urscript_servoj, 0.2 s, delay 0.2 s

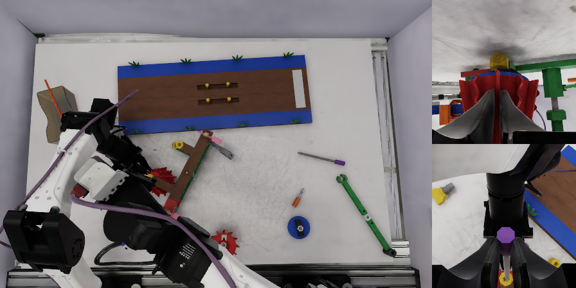R joints 60 119 119 -26 11 1, 330 192 267, 62 66 -42, 75 -65 7, 12. L joints -4 130 101 -77 26 -48, 340 184 51, -29 -41 -86, 75 -66 6, 3. Camera 310 -6 841, 13 -1 -99, 0 -100 1
servoj([1.0392, 2.0802, 2.0714, -0.4569, 0.1951, 0.0253]) # right
rq_move(219) # right
servoj([-0.0722, 2.2732, 1.7685, -1.3521, 0.4480, -0.8458]) # left
rq_move(247) # left

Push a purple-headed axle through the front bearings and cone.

servoj([1.0399, 2.0662, 1.9914, -0.3878, 0.1940, 0.0306]) # right
rq_move(255) # right
rq_move(255) # left
